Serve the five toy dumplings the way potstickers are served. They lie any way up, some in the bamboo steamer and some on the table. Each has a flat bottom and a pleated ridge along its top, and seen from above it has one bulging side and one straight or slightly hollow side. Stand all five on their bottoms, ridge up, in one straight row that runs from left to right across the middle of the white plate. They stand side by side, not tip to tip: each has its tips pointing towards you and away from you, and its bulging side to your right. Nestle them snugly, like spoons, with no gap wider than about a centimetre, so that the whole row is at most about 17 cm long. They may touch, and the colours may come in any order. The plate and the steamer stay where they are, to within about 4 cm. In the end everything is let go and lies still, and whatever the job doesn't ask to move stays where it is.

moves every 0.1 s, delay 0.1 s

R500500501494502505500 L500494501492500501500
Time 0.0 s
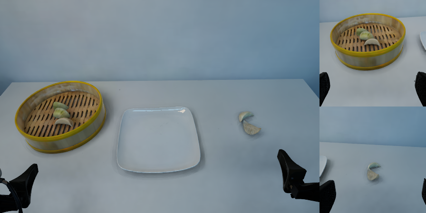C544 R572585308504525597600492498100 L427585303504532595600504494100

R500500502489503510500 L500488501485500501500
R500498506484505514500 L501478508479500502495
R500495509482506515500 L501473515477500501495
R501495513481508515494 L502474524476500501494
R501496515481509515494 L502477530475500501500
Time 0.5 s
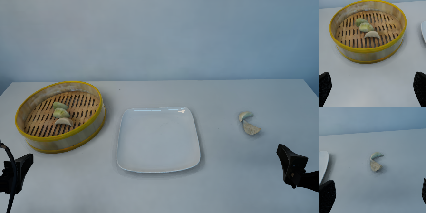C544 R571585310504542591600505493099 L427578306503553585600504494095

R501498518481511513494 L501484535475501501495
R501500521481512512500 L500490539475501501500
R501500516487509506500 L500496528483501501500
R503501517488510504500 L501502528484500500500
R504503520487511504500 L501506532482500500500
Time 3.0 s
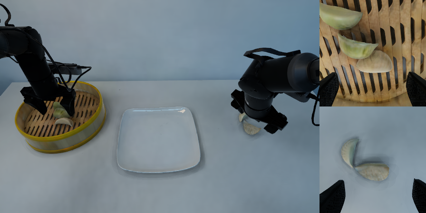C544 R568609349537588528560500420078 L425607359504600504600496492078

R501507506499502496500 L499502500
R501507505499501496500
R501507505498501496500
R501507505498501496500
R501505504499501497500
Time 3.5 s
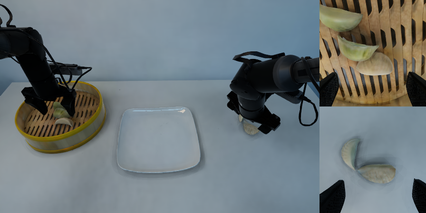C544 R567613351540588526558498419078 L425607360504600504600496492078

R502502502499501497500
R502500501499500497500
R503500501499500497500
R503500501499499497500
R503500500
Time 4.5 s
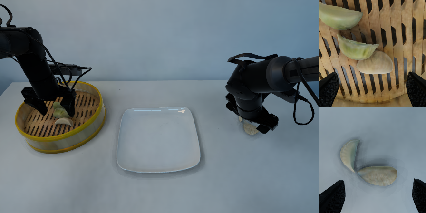C544 R567614352543587525558495418078 L425607359504600503600496492078

R502507505501501501500
R504514509502502501500
R503513509503502501500
R504513508502501502500
R504513507
R505514506
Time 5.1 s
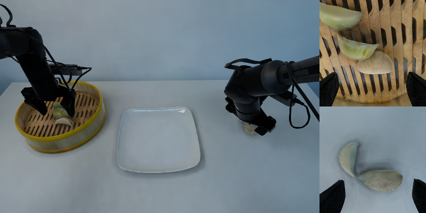C544 R568617353544586525556496417078 L425607359504600503600496492078

R504512505
R504511503
R504510502500500501500
R504511500
R505511499499501501500
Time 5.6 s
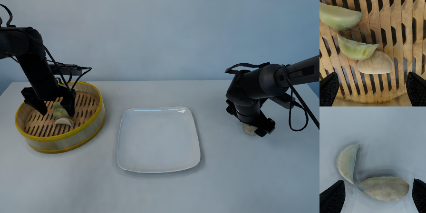C544 R570622355543586525556496417078 L425607359504600503600496492078

R504510499
R503507499
R501505499
R501504499
R501503499
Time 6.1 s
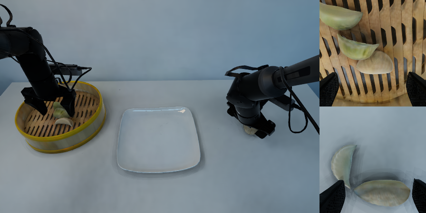C544 R571624355544586524555496417078 L425607359504600503600496492078

R501503499
R501503499
R501503499499500501492
R500502499499500500492
R500501499499500500485
R500501499499500500485
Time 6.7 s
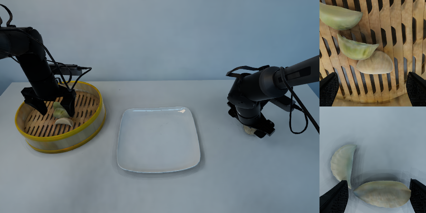C544 R571624355543587525555496417067 L425607359504600503600496492078

R500501499500500500485
R500501499500500500485
R500501499500500500485
R500500499500500500485
R500500499500500500492
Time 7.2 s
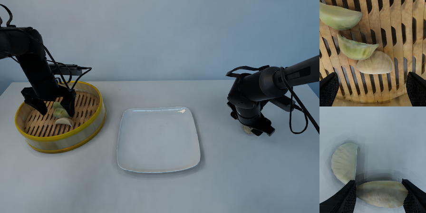C544 R571624355543587525555496417052 L425607359504600503600496492078

R500501499500500500492
R500500499500500500492
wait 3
R501494495498500499506
R503488492496501499500
R495479486493505504500
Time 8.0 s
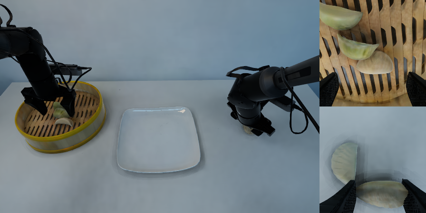C544 R571624355543587524556495417052 L425607359504600503600496492078

R487469484492510509500
R477473484491512514500
R470481483490513517500
R465489483489511518500
R461490484489509520500
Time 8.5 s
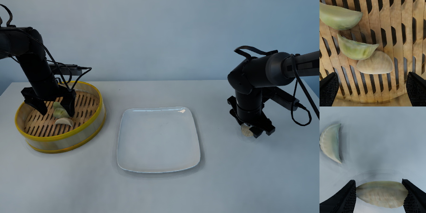C544 R565619346533594506545490411052 L425607359504600503600496492078

R457489486489507521500
R454489488489506522500
R467490494493504516500
R466492495494502516500
R462494495493502518500
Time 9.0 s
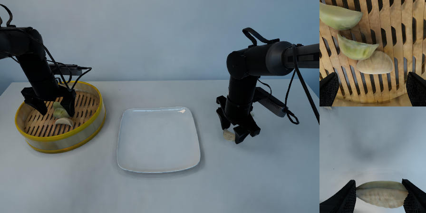C544 R549616340508599490539487409052 L425607359504600503600496492078

R469495497495501515500
R464494498494502517500
R460493498494501519500
R467493500496501516500
R463493501496501518500
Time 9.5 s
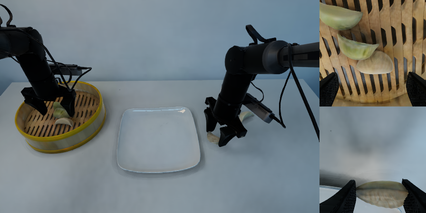C544 R536616337487597481539487409052 L425607359504600503600496492078

R458493503496502520500
R466493504497501516500
R463493506497503518500
R459493508498503521500
R453493511498505524500
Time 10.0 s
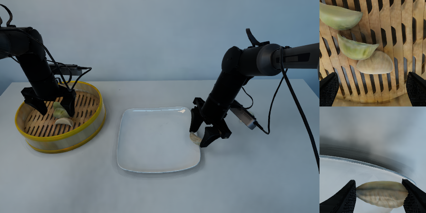C544 R523615337466591476538490408052 L425607359504600503600496492078

R452492514498507525500
R455491519500508524500
R460491522501508522500
R472491519503506516500
R482499517503504510500
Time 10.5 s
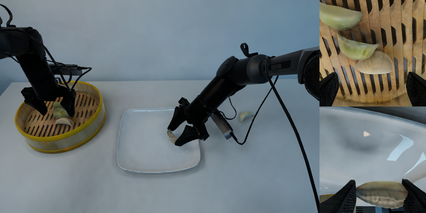C544 R506615339439575475532494405052 L425607359504600503600496492078

R488506514503503507500
R491510512503502505500
R493507511503502504500
R495505508502501503500
R496504506
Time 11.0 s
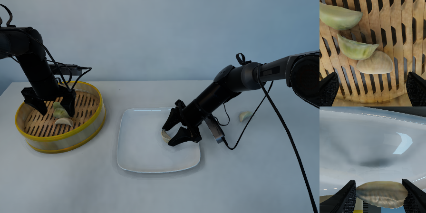C544 R503619342434571478529497404052 L425607359504600503600496492078

R497505505
R497504505
R497504505
R497503505501501502500
R497501505
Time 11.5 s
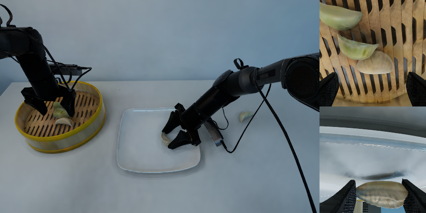C544 R503622342433571477529497404052 L425607359504600503600496492078

R497500505
R497500505
R497499505
R497499504
R497500504
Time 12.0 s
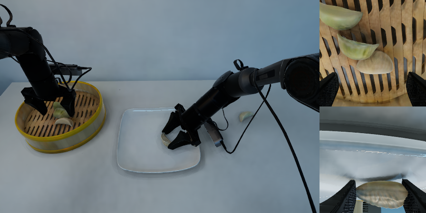C544 R502622342433571477529497404052 L425607359504600503600496492078

R498500504501501501519
R499500504501501500519
R499499503501501500511
R500499503
R500499502
